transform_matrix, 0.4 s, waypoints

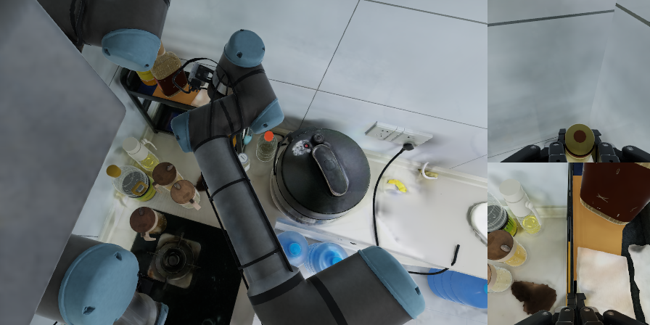R 626 136 314, 1 34 -94, 100 -2 0, 5. L 684 359 540, 21 67 -72, 95 -30 0, 30. Camera 268 -62 1020, 30 8 -95, 26 -97 0
right matrix: 0.016 1.000 0.005 0.626 0.940 -0.017 0.340 0.136 0.340 0.000 -0.940 0.314; gripper: 0.005
left matrix: 0.215 0.953 0.213 0.684 0.683 -0.303 0.665 0.359 0.698 0.002 -0.716 0.540; gripper: 0.030

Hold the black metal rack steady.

right matrix: 0.015 1.000 0.007 0.626 0.940 -0.017 0.340 0.136 0.340 0.001 -0.940 0.314; gripper: 0.000
left matrix: 0.217 0.953 0.212 0.686 0.683 -0.303 0.665 0.358 0.698 0.001 -0.717 0.519; gripper: 0.000
